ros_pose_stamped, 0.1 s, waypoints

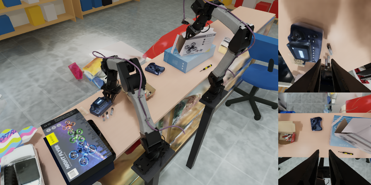R 275 -354 304, 47 1 -88, 0 -100 -1, 23. L 390 230 74, -4 24 -97, -92 -38 -5, 24. Camera -289 714 857, 51 -55 -66, -73 -68 0
right_pose: {position: {x: 0.2749, y: -0.3543, z: 0.3038}, orientation: {x: -0.971, y: 0.000, z: -0.240, w: 0.008}}
right_gripper: {position: 0.0231}
left_pose: {position: {x: 0.3904, y: 0.2304, z: 0.0740}, orientation: {x: -0.827, y: 0.548, z: 0.087, w: 0.090}}
left_gripper: {position: 0.0240}

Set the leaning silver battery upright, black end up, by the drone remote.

right_pose: {position: {x: 0.2753, y: -0.3547, z: 0.3039}, orientation: {x: -0.971, y: 0.001, z: -0.240, w: 0.003}}
left_pose: {position: {x: 0.3749, y: 0.2370, z: 0.0729}, orientation: {x: -0.818, y: 0.553, z: 0.128, w: 0.087}}
left_gripper: {position: 0.0245}
